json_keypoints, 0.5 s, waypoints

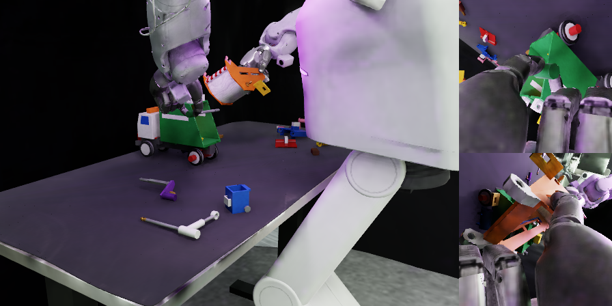R 457 -217 213, -45 73 -51, -82 -11 57, 82, tips -50 -49 202, -52 -147 200, -18 -75 99, 1 -78 91, 19 -87 80. L 435 106 156, -8 -47 -88, 100 -3 -8, 13, tips -40 85 193, -39 107 194, -17 75 101, 3 76 93, 21 82 84. Camera -227 922 338, 54 -80 -26, -83 -56 0
{"right": {"points": [511.4, -305.0, 274.0, 498.9, -211.9, 183.5, 415.4, -222.8, 241.7], "thumb": [-50.1, -48.6, 202.5], "index": [-51.7, -146.9, 200.5], "middle": [-17.5, -74.8, 99.2], "ring": [1.1, -78.5, 90.6], "little": [19.3, -86.8, 80.1]}, "left": {"points": [445.2, 162.5, 261.6, 451.8, 105.1, 155.2, 419.0, 106.0, 157.8], "thumb": [-39.6, 85.0, 193.2], "index": [-39.4, 106.6, 194.2], "middle": [-16.6, 74.7, 100.7], "ring": [2.8, 75.6, 92.7], "little": [20.6, 82.5, 84.1]}}

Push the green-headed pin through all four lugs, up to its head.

{"right": {"points": [510.7, -288.2, 282.1, 481.8, -203.1, 197.0, 430.9, -210.2, 228.5], "thumb": [-50.1, -48.4, 202.4], "index": [-51.6, -146.8, 200.5]}, "left": {"points": [459.0, 183.7, 277.4, 459.1, 126.2, 171.6, 439.2, 126.2, 173.5], "thumb": [-39.7, 84.8, 193.3], "index": [-39.3, 106.4, 194.1]}}
